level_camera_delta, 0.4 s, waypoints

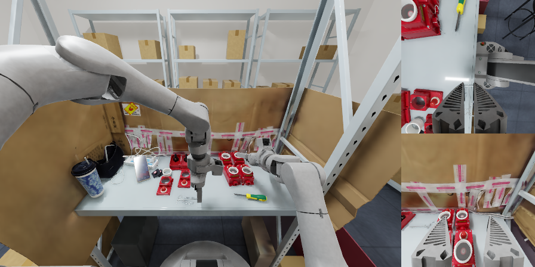R 274 472 618, 0 50 87, 100 0 0, 119. L -6 557 408, 0 100 0, 6 0 -100, 26. Base. Camera 618, 0 48 88, 100 0 0

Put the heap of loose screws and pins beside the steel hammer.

R500500500500500500500 L509478504500500500489 B500500500
